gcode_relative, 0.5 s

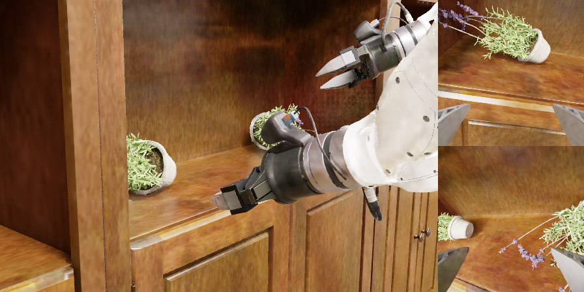R 474 -187 189, 77 49 -42, 34 -86 -37, 87. L 382 254 65, 93 -9 -36, -2 -98 19, 86. Camera -91 884 284, 61 -76 -19, -78 -63 0

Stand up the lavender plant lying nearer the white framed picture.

T2 G91 G1 X50.7 Y-14.3 Z14.5 A-15.3 B3.5 C11.3 S86.1
